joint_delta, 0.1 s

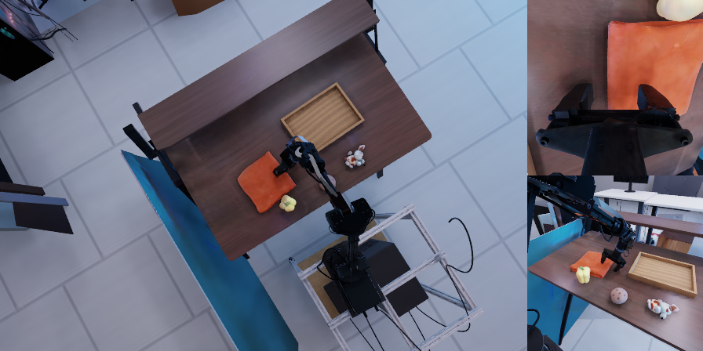R joints -5 29 5 27 65 -31, 356 40 15, -7 42 -90, -19 88 43, 49. Camera 239 168 1171, 11 -5 -99, -45 -90 0

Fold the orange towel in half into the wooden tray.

R501503503501494498499
